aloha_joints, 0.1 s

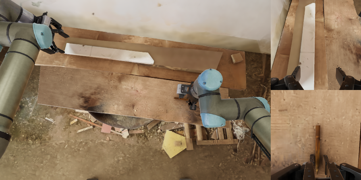R joints 94 -64 110 -136 -91 102, 550 -235 15, 1 -2 -100, 99 -12 1, 20. L joints 86 -48 61 -102 -121 -87, 760 342 173, -6 -51 -86, -99 11 1, 73. Camera 336 25 973, 26 0 -97, 0 -100 0
[1.500, -0.833, 1.058, -1.782, -2.112, -1.514, 0.83, 1.633, -1.117, 1.911, -2.374, -1.593, 1.774, 0.23]

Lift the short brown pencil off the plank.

[1.500, -0.833, 1.058, -1.782, -2.112, -1.514, 0.83, 1.634, -1.112, 1.910, -2.373, -1.595, 1.775, 0.23]
